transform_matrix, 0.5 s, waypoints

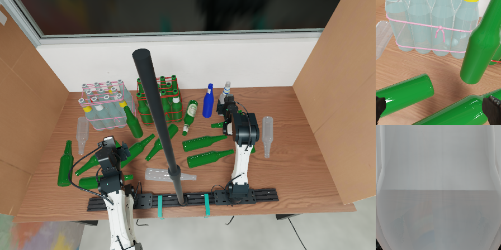R 547 -268 121, 99 2 -12, 2 -100 0, 62. L 215 319 211, 86 28 -43, 30 -95 -1, 90. Camera -200 -23 1008, 55 -1 -84, -4 -100 -1
right matrix: 0.115 0.024 0.993 0.547 0.007 -1.000 0.023 -0.268 0.993 0.004 -0.116 0.121; gripper: 0.062
left matrix: 0.411 0.303 0.860 0.215 0.119 -0.953 0.279 0.319 0.904 -0.012 -0.428 0.211; gripper: 0.090

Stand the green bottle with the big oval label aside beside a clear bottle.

right matrix: 0.153 0.026 0.988 0.545 0.004 -1.000 0.025 -0.267 0.988 0.000 -0.153 0.114; gripper: 0.081
left matrix: 0.410 0.300 0.861 0.215 0.120 -0.954 0.275 0.319 0.904 -0.010 -0.427 0.212; gripper: 0.091
